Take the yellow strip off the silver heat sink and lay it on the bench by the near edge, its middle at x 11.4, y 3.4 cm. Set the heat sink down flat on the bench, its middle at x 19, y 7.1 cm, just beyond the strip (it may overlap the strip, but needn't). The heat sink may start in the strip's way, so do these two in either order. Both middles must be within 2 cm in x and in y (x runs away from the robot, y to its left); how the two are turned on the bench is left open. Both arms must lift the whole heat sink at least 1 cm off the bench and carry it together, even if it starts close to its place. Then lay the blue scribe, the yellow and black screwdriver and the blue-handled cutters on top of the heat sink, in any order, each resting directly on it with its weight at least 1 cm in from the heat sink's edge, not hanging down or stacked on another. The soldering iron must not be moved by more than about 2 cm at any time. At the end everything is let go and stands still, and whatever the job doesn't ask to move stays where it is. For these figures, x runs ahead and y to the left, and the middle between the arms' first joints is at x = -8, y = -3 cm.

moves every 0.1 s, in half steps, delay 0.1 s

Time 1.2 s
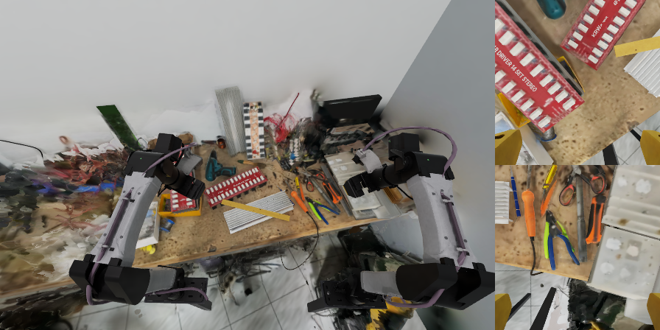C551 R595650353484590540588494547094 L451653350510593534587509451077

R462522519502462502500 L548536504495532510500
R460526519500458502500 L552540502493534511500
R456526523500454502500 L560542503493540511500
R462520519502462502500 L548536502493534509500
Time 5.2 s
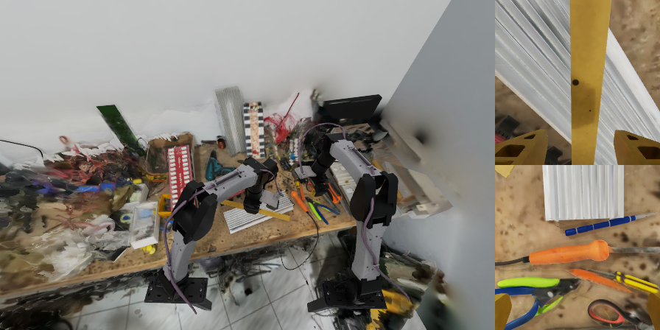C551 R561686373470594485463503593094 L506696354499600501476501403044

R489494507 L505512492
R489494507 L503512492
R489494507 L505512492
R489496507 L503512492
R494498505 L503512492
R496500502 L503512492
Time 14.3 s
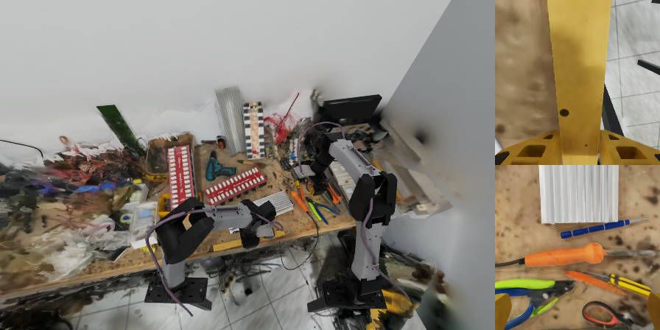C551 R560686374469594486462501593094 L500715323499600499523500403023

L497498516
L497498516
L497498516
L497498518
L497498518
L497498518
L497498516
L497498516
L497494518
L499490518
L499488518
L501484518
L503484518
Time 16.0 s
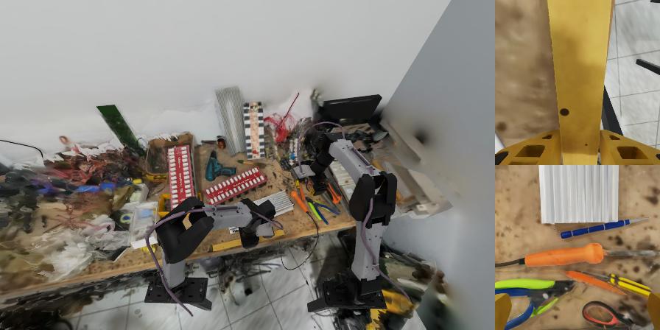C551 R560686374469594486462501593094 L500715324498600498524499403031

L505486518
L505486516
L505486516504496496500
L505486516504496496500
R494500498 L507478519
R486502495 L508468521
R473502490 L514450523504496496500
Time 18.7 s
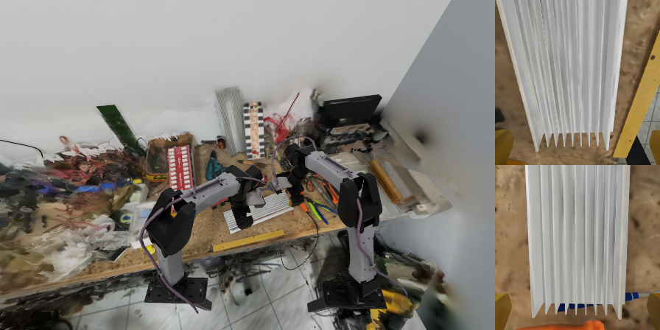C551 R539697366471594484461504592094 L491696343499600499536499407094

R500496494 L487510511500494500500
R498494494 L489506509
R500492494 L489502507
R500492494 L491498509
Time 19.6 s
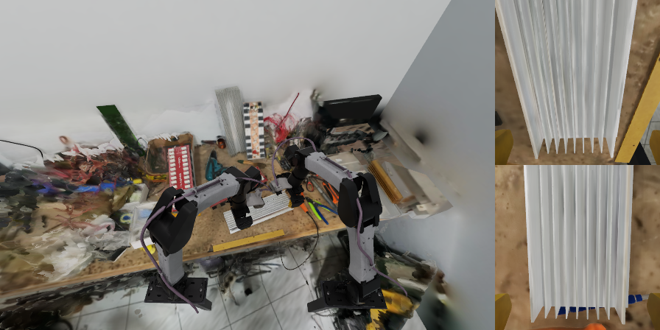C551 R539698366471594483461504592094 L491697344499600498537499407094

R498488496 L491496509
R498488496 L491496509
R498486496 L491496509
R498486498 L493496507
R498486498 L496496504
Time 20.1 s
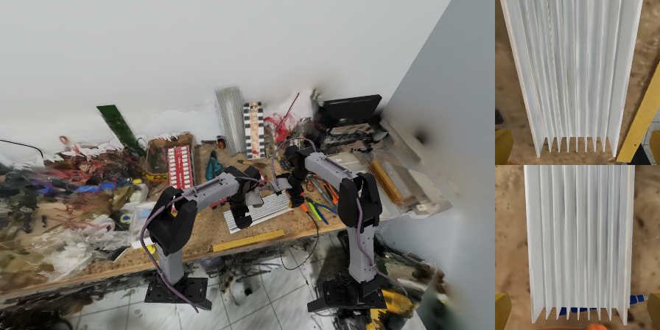C551 R539698366471594483461504592094 L490697344499600498538499408094

R498486498 L498496502
R498486498
R498486498
R498486498
R498488498
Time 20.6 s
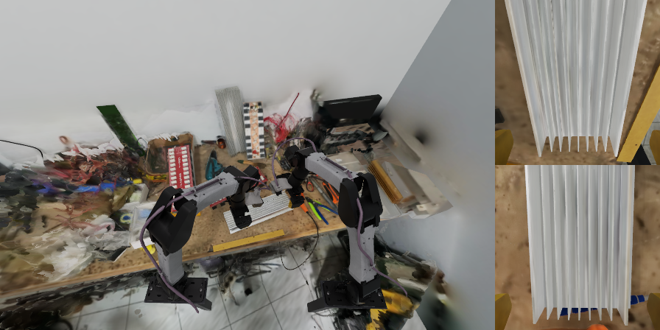C551 R539698366470594484462504592094 L490697345499600498539499408094

R500492500
hold
hold
hold
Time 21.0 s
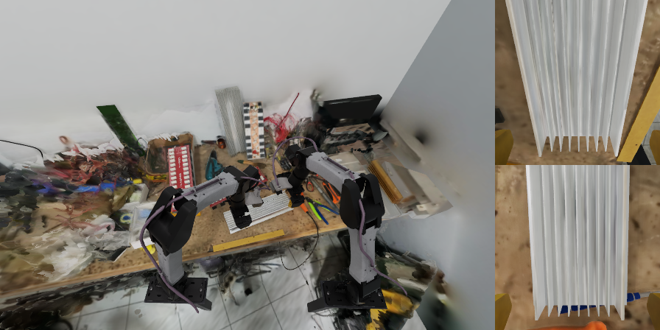C551 R539696366469594485462502592094 L490697345499600498539499408094

R500506496 L500502500
R498512494 L498508500
R497514492 L496512498
R496514494 L494514498
R498512496 L496514500502500500500
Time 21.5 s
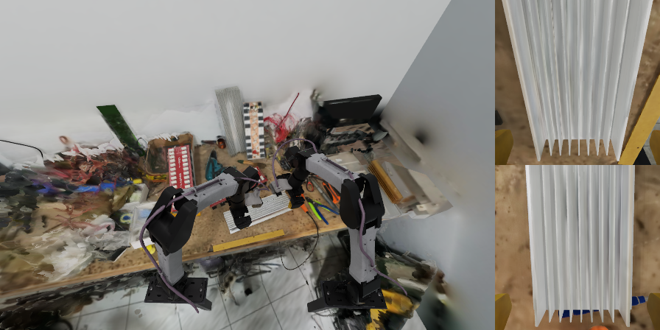C551 R539699365469594485462503592094 L489699344499600498539499408094

R498512498 L498514500
R500514498 L500514500
R500516498 L500516500
R500516498 L500516500
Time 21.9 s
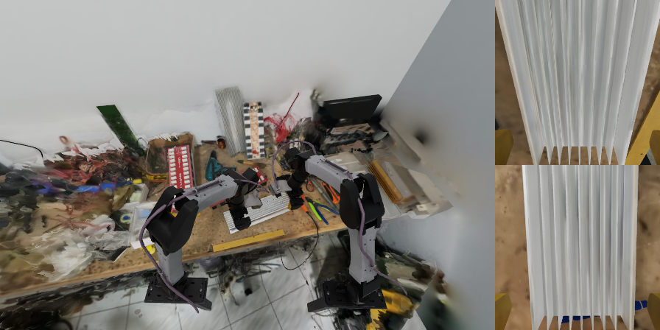C551 R539701365469594485462502592094 L489702345500600500539500408094

R500518498 L498520498
R500520498 L498522498
R500522496 L498522498
R500524496 L498524496
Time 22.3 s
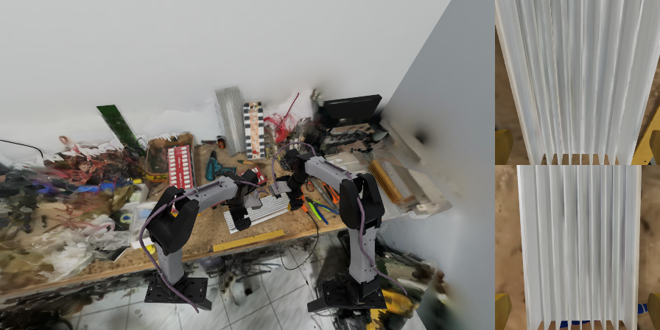C551 R539702365469594486462501593094 L489703345500600500539500408094

R500526496 L498528496
R500526496 L496530496
R500528496 L496526496
R500532496 L496520496
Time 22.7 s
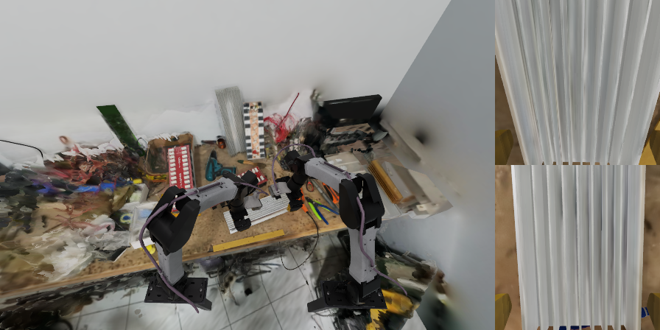C551 R539704365468594487462500593094 L489705345500600501539500408094

R502534494 L498516496
R503530492494500496460 L498514496498500504460
R503528492494500496460 L498514498498500504460
R502524494494500496472 L498514498498500504473
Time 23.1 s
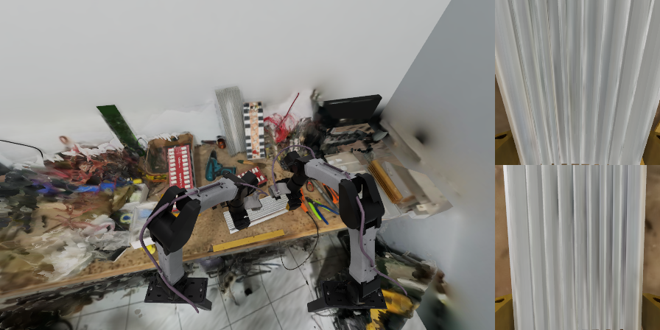C551 R539705365468594488462499593079 L489705345500600501539500408079

R502524494494500496471 L498514498498500504472
R500500500500500500471 L500500500500500500472
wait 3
R500474506504500500490 L500472506504500500490
R501446514508500501490 L501446514508500501490
R494414520512500501490 L498414520512500499490
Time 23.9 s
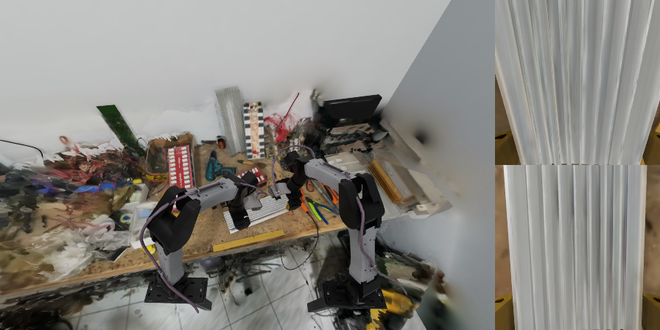C551 R538705365468594487462500593079 L489705344500600499539499408079

R490384527516500499490 L496384526516500497490
R466394523520500502490 L472398522520500498490
R447418514520500502490 L451422514520500498490
R432450498514502501490 L436448499516502499490
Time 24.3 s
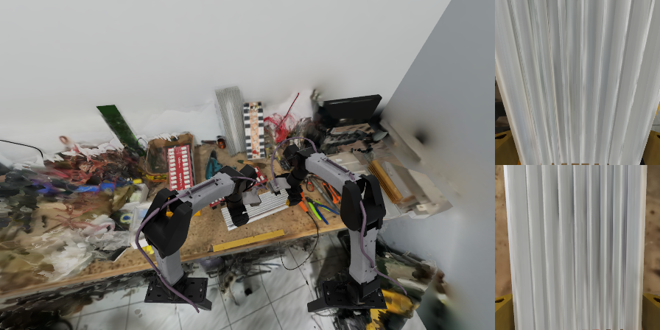C551 R533693365468594490462497592079 L484694345500600502539502408079

R425468486508500501490 L429464486510502499490
R425474486508500501490 L429470484508502497490
R423478488508500501490 L427472486510500499490
R441506491504500500490 L443500485506500498490
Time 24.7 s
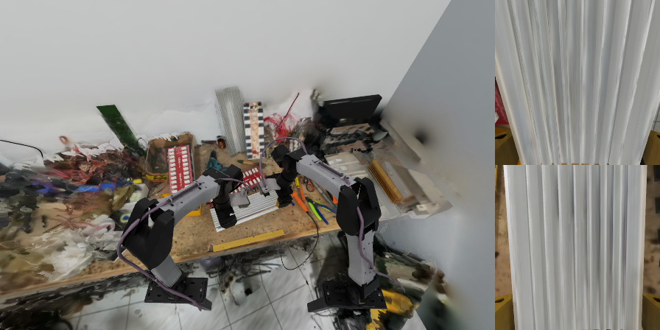C551 R522691360469594490463497593079 L473692340500600503538502408079

R458530495 L463522489502500498490
R474546498498498500490 L477536492
R483548493494498502490 L483536487496498500490
R487536493494498502490 L487524487
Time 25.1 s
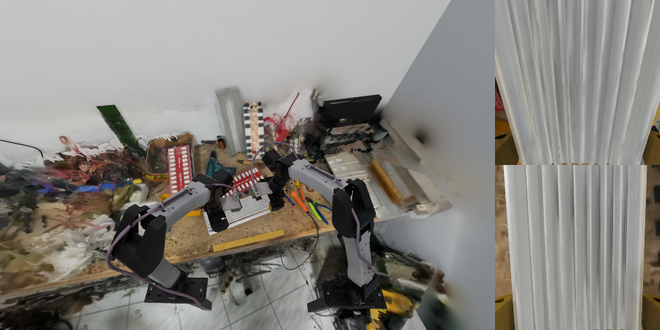C551 R518696359469595491462497593079 L469698339501600503539502408079

R490532497 L493518493
R494528502 L496518496498500500490
R496530502 L496518498
R496528502 L498516498
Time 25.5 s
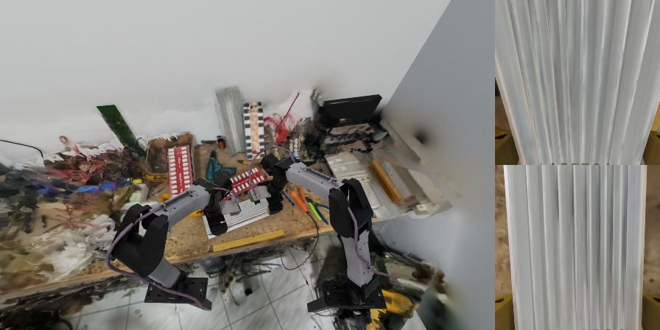C551 R518700358469595490463498593079 L468702338501600502539502408079

R496528502 L496516498
R496526502496498502490 L496516496
R496528502 L496516496496498502490
R496522502 L498512498
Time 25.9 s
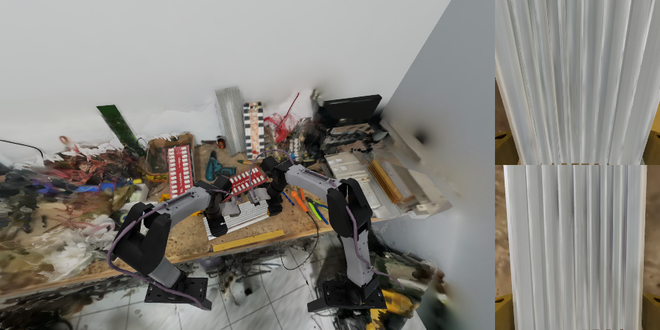C551 R517703357469594489463499593079 L468705337501600501539501408079

R498518504496500502515 L500506500498500500516
R498512504498498502515 L500502500500498500516
R498510506498498502513 L500500500500498500514
R500510506
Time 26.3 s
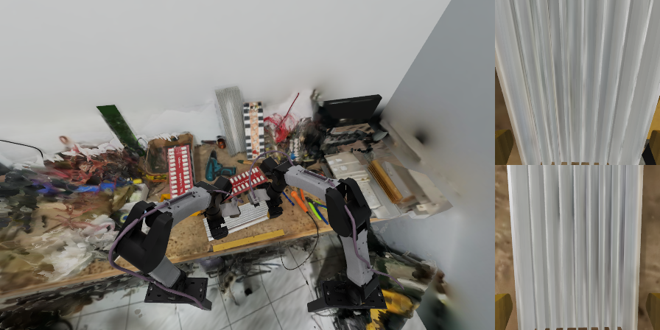C551 R517704357468594488463499593093 L468705337500600501539501408094

R502510506
R501512508
R501512508
R501512508
R501512508
R501512508
R500512506
R500510506
R498508504
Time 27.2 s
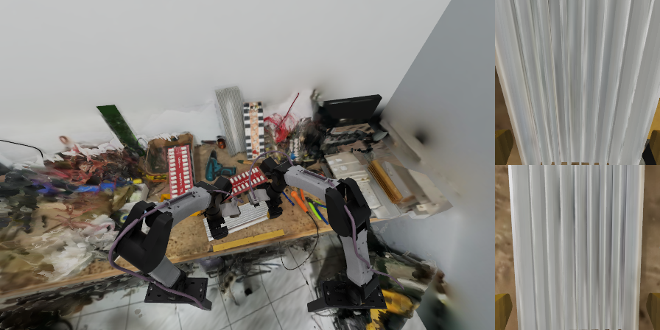C551 R517704357468594487462500593093 L468705337500600501539501408094

R498506506
R498506506
R498506506
R498506506
R498506506
R498504504
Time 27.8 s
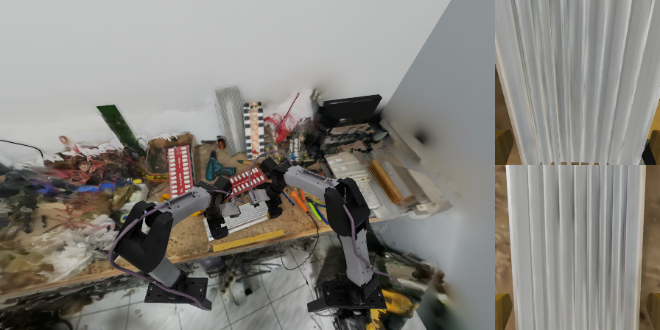C551 R517705357468594487462500592093 L468705337500600501539501408094

hold
hold
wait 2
R498492504 L502492504
R496484506 L504484506
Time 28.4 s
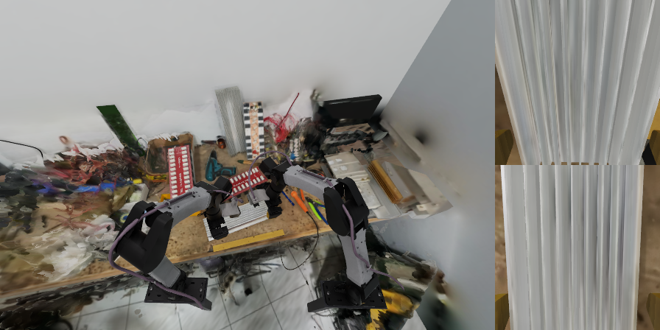C551 R516705358468594488461499592093 L468705337500600501539501408094

R496468506 L505468510
R496458506 L507452515
R496446506500510498500 L511424519
R500442504500518496500 L509404517
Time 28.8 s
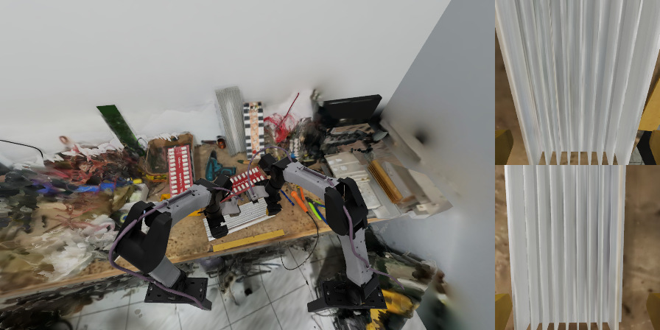C551 R515698360468594488462499593093 L468699337498600497539498408094

R509452507498528494490 L501394516508500495500
R519458514498536494490 L491394513510502495500
R525460518501540492495 L481400509508502495500
R530464523501542492492 L462422501508504495500
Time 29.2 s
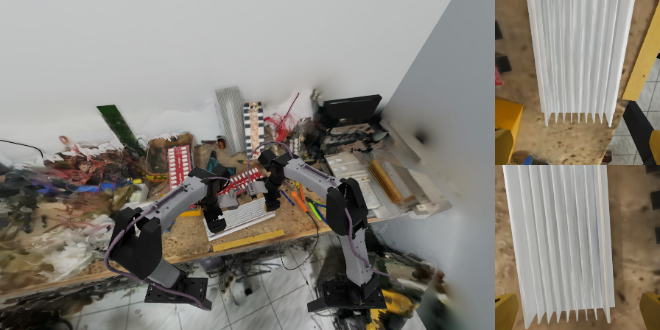C551 R516695361469595489475503597082 L465684337499600498541498409094

R536464529503542492492 L444440495508506495500
R538466531503542492500 L431450486506508496500
R538468531503542492493 L427462480506510498500
R536472531503542492493 L424472476504512498500
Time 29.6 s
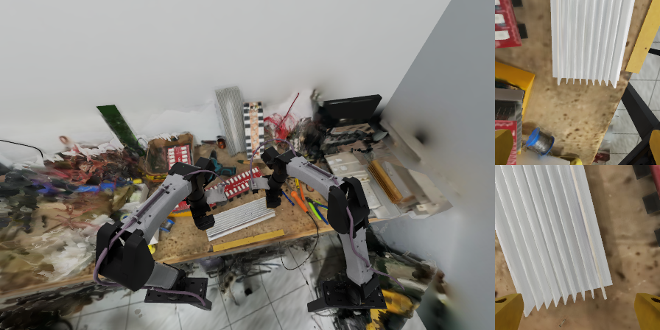C551 R520695364471595492491505599073 L455677336500600501544501410094

R538474529503542490500 L420480469502512500500
R528476520505532492500 L448488476500514500500
R530478521505534492493 L450488478500514500500
R532480523503536492493 L440488473500514500500
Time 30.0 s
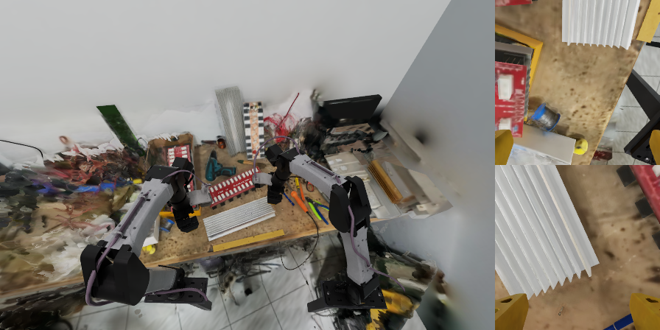C551 R523695367473596496506506600066 L444675333500600502544502410094

R538482527503540492500 L428486468500512500500
R545484534501546490492 L434486471504514500500
R547488538501552488492 L440488473506516500500
R549490542501556488489 L464492479504516500500
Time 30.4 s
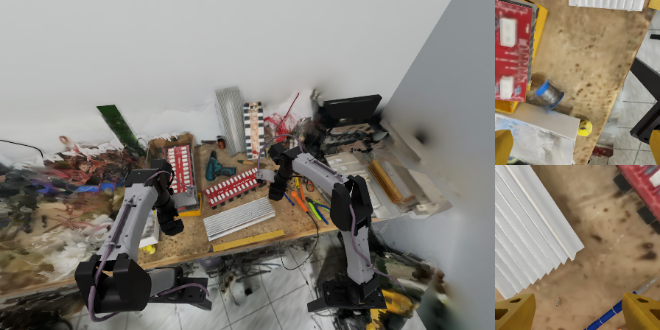C551 R528694372475597500525506597056 L431673329499600504545504411094

R553500540499560486493 L485496487500516498500
R553512538495560484490 L501498490498514498500
R553522536493560483493 L505500492498510498500
R548534532493560483489 L505500492498508498500
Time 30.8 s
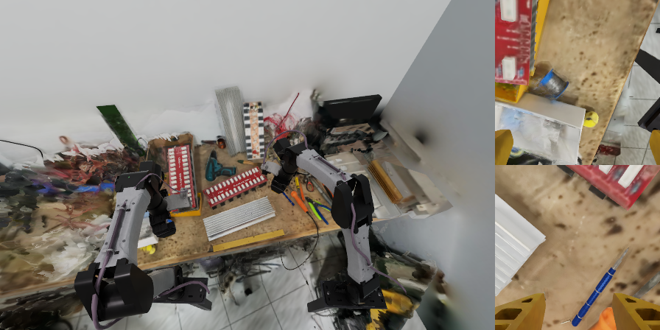C551 R534695378481598505549505587042 L428672328499600506542506409094

R544540526495562484492 L505500492498506498500
R535542517495560484490 L505500492498506498500
R527542512497554486493 L505500492498506498500
R521538508497546488500 L505500492498506498500
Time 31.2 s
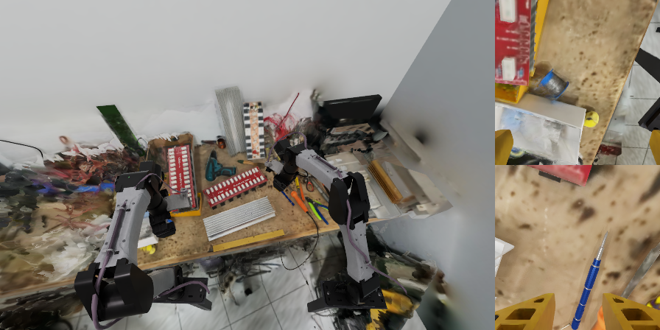C551 R538700381487599506570504571029 L428672328499600506541506409094

R520536502497536488500 L505500492498506498500
R518536495497528490500 L505500492498506498500
R517534493499522490500 L505500492498506498500
R519536489497518490500 L505500492
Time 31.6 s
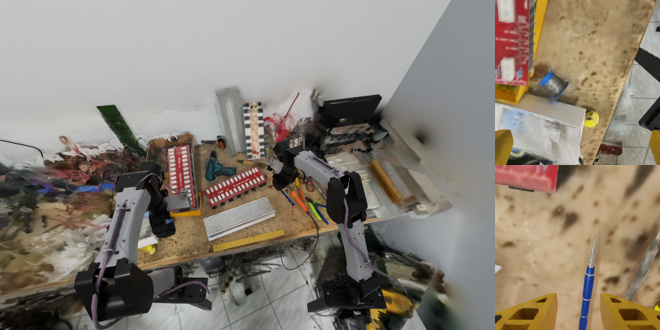C551 R538704383489599508579504561028 L428672328499600505540505408094

R519536489497516490500 L504498496
R519536491497514490500 L504498498
R519532489495512490500 L504498498
R519528487495510490500 L504498498
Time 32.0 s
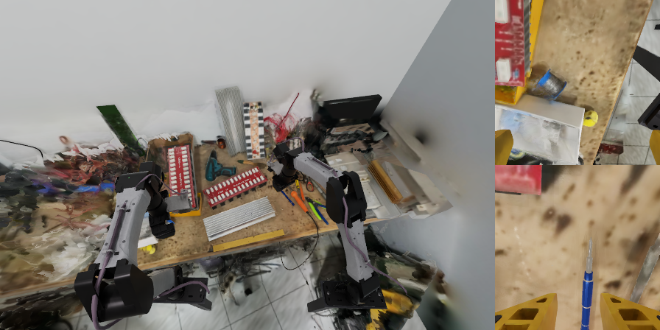C551 R538706383490599508582504558028 L429672327499600505539505408094

R517522489497508490500 L504498498
R517518489497508490500 L504498500
R517518489497506490500 L504498500
R517518489497506492500
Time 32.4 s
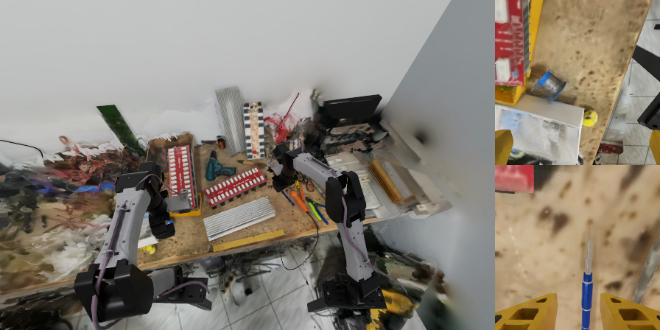C551 R538707383491599508582503557028 L429672327499600505539505408094

R517516489497506492500
R515516489497506492500
R515516489499506492500
R515516489499506492500
R517516489497506492500
R515512491497506492500
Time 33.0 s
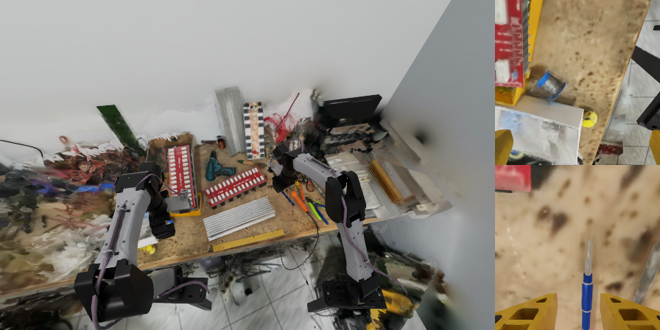C551 R539708383491599508583503556028 L429672327500600505539504408094

R515512491499504492500
R515512491499504492500
R515512491499504492500
R515512491499504492500
R515512491499506492500
R515512491499504492500
R515512491499504492500
R515512491499504492500
R515512491499504492500
R515512491499504492500
R513508493499504492500
R508504497498504496500
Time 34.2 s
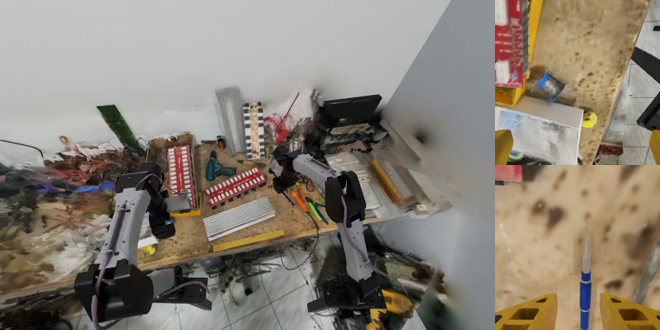C551 R540709382493600507583502556028 L429672327500600505539504408094

R504500496
R502500496
R502500496
R506506495
R508512495
R509512493500502498500
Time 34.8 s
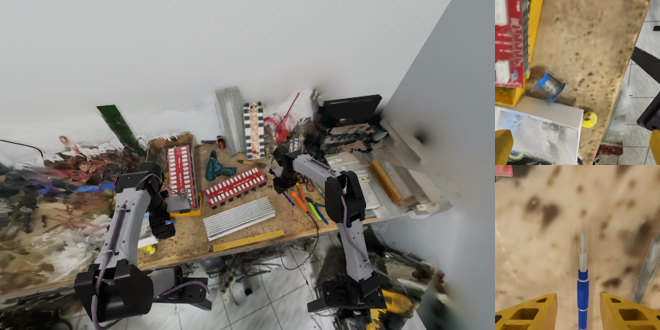C551 R540710381494600506583501555028 L429672327500600505539504408094

R506510496
R506510496
R506504498500504498500
R504506498
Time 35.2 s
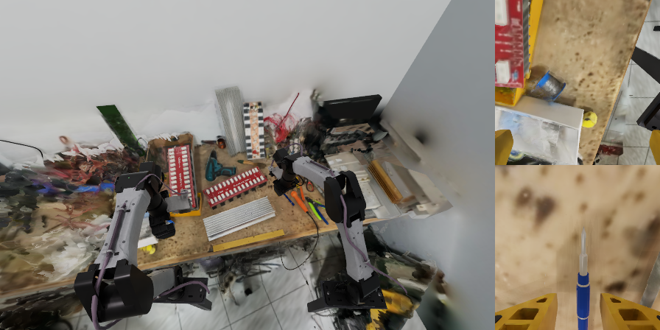C551 R541712381495600507584501555028 L429672327500600505539504408094

R504510500
R504512498
R504516496
R504522496
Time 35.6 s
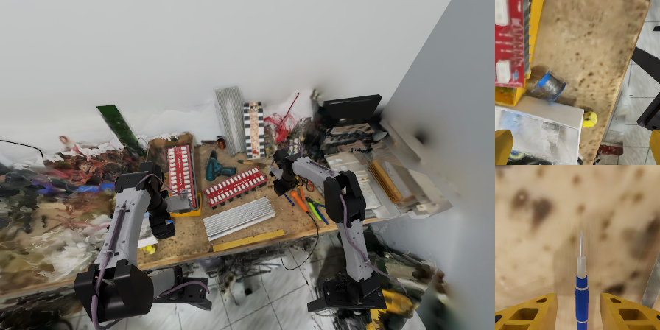C551 R541713381495600507584501554028 L429672327500600505539504408094

R504520496
R504522494
R506524495
R506522495
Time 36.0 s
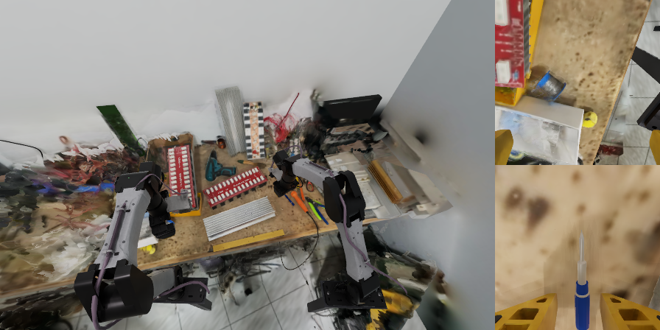C551 R541715381495600508584500554028 L429672327500600505539504408094

R500500500500500500500
hold
hold
hold
R502500500500500500472
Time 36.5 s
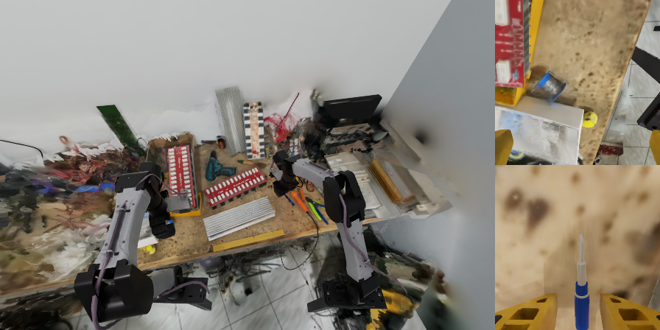C551 R541715381495600508584500554018 L429672327500600505539504408094

R502500500500500500472
R500500500500500500491
R500500500500500500492
R500500500500500500492
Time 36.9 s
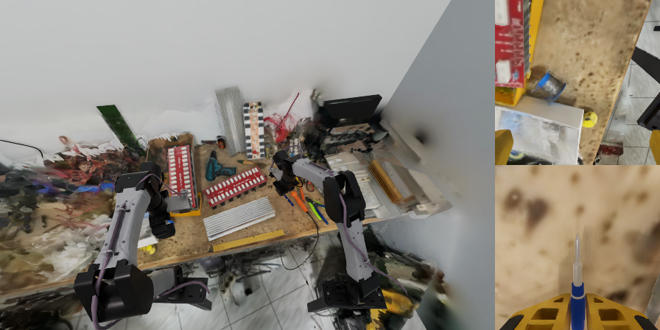C551 R541715381495600508584500554008 L429672327500600505539504408094

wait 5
R498492504
R495484508
R495464510
R493446515
R489410517
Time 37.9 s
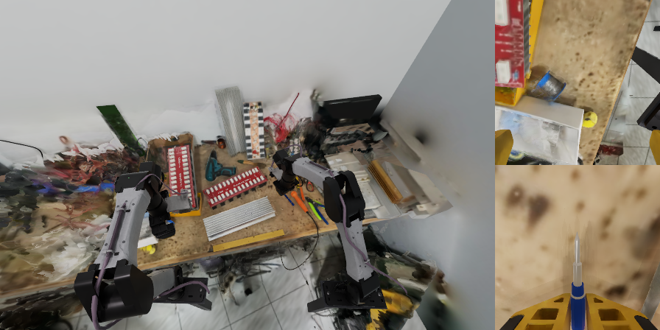C551 R541712381496600506584500554008 L429672327500600505539504408094

R487384515506500502492
R463394505508500505492
R441414491509500507492
R422432472508500505492
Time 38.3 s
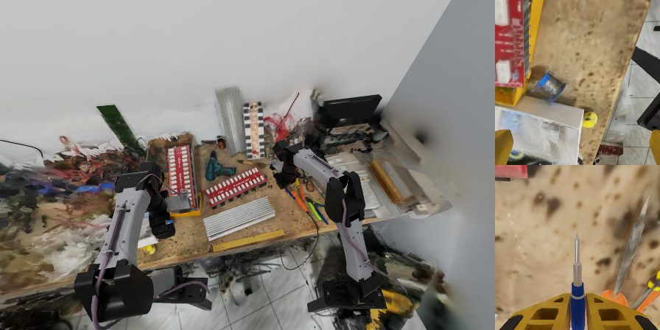C551 R537699380496600505584501554008 L429672327500600505539504408094

R413448463508500505492
R413456465508504505492
R419466463506506504492
R442472477506506502492
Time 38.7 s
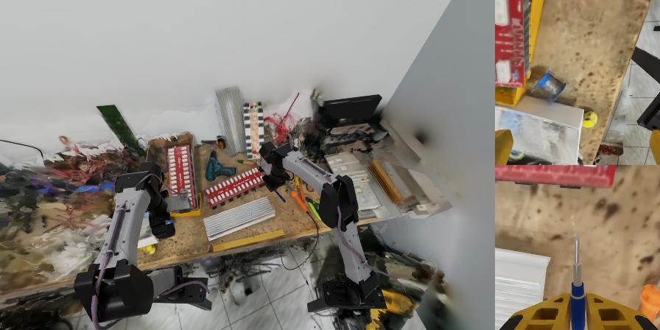C551 R523694373495600506583501555008 L429672327500600505539504408094

R440480475504506502492
R436486471
R423490462
R438490469
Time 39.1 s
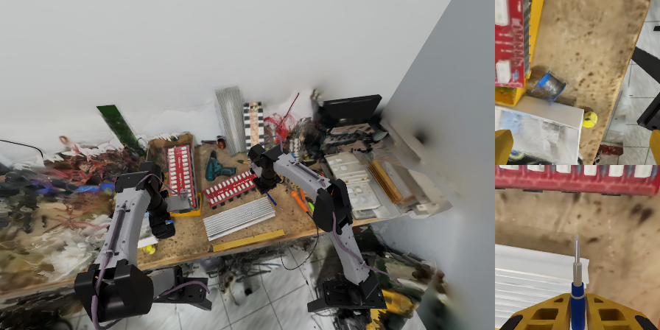C551 R513694367495600507583501555009 L429672327500600505539504408094

R438490469504504502492
R436488471506504504492
R427488466506504504492
R438488469504502504492
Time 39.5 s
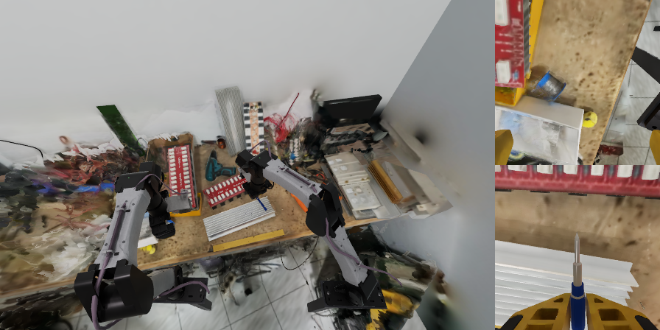C551 R503693362493599508583501555009 L429672327500600505539504408094

R436490467505504506492
R434488467509504511492
R425486462511504513492
R438488469509504511492
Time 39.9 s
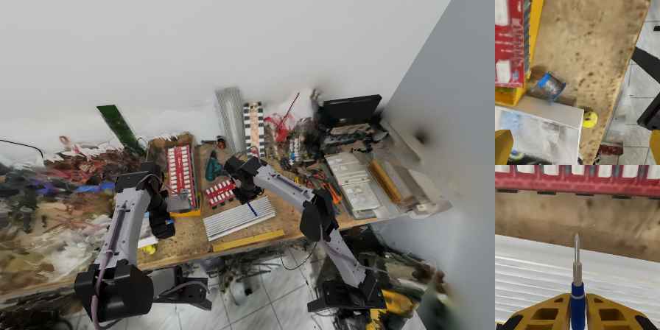C551 R492693356489599512583503555009 L429672327500600505539504408094

R441496465505504508492
R440502471507504511492
R436504475507504513492
R440504469507502511492
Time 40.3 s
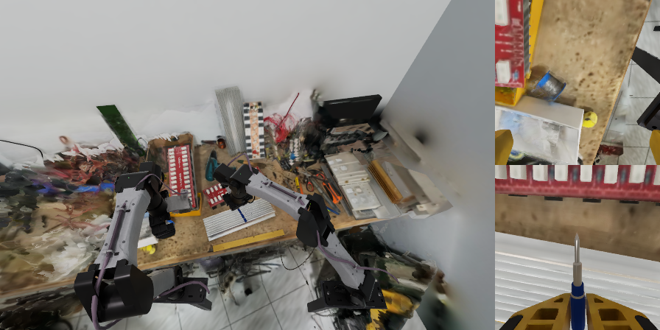C551 R484694352484598514583505555009 L429672327500600505539504408094

R464502479504504506492
R479512492502504502492
R490522499
R492528501500502498492
